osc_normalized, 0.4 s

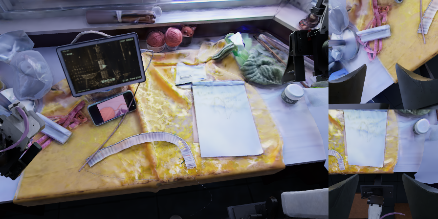R 275 -373 311, 50 1 -86, -1 -100 -2, 87. L 228 312 190, 65 -22 -73, -65 -66 -38, 59. Camera 1 0 711, 49 -8 -87, -13 -99 2

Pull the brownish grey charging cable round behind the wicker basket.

[0.000, 0.000, 0.000, 0.000, 0.000, 0.000, -1.00, -0.079, -0.117, -0.192, 0.123, -0.152, -0.384, -0.13]
